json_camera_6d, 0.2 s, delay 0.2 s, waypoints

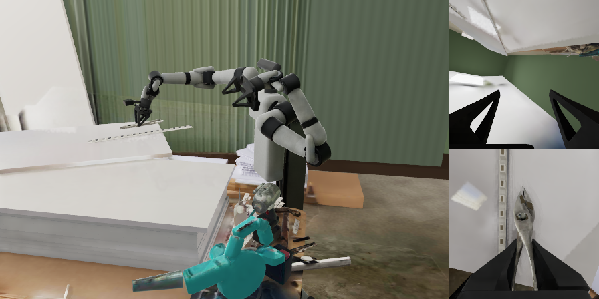R -443 -133 2160, -34 93 13, -51 -30 81, 27. L 20 -195 1585, -88 46 -14, 42 59 -69, 89. Camera 880, 0 -94 -34
{"right": {"position": [-0.443, -0.133, 2.160], "rotation": [-0.790, -0.210, -0.576, -0.510, -0.296, 0.808], "gripper": 0.027}, "left": {"position": [0.020, -0.195, 1.585], "rotation": [0.236, 0.668, 0.705, 0.417, 0.586, -0.695], "gripper": 0.089}}

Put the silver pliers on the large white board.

{"right": {"position": [-0.453, -0.133, 2.200], "rotation": [-0.796, -0.245, -0.553, -0.477, -0.307, 0.823], "gripper": 0.000}, "left": {"position": [0.020, -0.195, 1.585], "rotation": [0.236, 0.668, 0.705, 0.417, 0.586, -0.695], "gripper": 0.089}}
